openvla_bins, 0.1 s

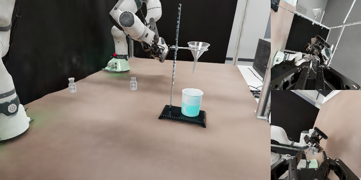R 82 -297 1117, 34 5 94, 20 97 -12, 66. L 97 -294 1174, -33 -5 -94, 45 -89 -11, 19. Camera 430, 0 -93 -36

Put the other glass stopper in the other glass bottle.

128 128 128 128 128 128 191 128 128 128 128 128 128 1
